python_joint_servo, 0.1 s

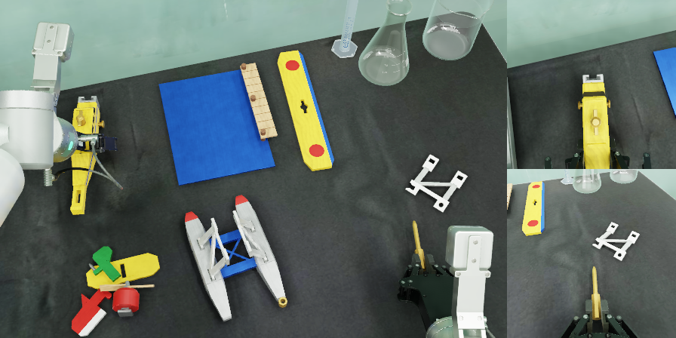R joints -22 34 -28 -121 40 12 -55, 375 -238 30, 84 -21 -50, -24 -97 0, 11. L joints -73 21 88 -46 -93 44 16, 663 191 44, 49 -9 -87, -17 -98 0, 30. Camera 98 64 821, 51 -12 -85, -23 -97 0
right.servo_j([-0.389, 0.587, -0.489, -2.105, 0.693, 0.210, -0.955])
right.gripper.move(0.011)
left.servo_j([-1.277, 0.363, 1.530, -0.804, -1.615, 0.763, 0.286])
left.gripper.move(0.030)

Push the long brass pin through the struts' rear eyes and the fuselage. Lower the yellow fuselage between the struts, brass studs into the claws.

right.servo_j([-0.391, 0.592, -0.484, -2.118, 0.692, 0.214, -0.960])
right.gripper.move(0.000)
left.servo_j([-1.281, 0.365, 1.527, -0.807, -1.616, 0.761, 0.287])
left.gripper.move(0.000)
